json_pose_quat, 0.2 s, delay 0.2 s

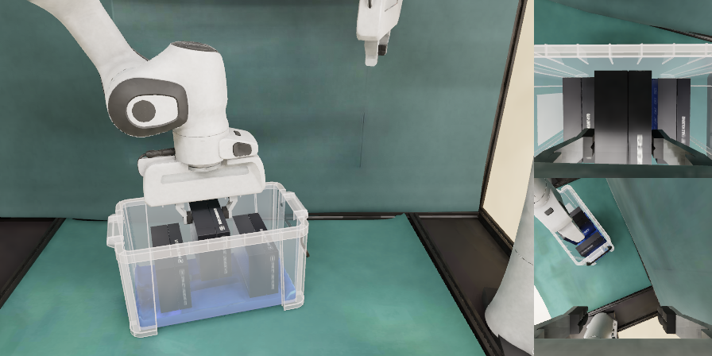R 237 -234 411, 0 -1 -100, 92 -39 1, 78. L 131 59 159, 0 -1 -100, 24 -97 1, 53. Camera -594 -30 563, 91 -2 -42, -2 -100 0
{"right": {"position": [0.237, -0.234, 0.411], "rotation": [0.005, 0.833, 0.553, -0.001], "gripper": 0.078}, "left": {"position": [0.131, 0.059, 0.159], "rotation": [0.006, 0.993, 0.119, -0.001], "gripper": 0.053}}

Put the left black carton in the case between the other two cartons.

{"left": {"position": [0.132, 0.055, 0.136], "rotation": [0.001, 0.992, 0.123, -0.001], "gripper": 0.051}}
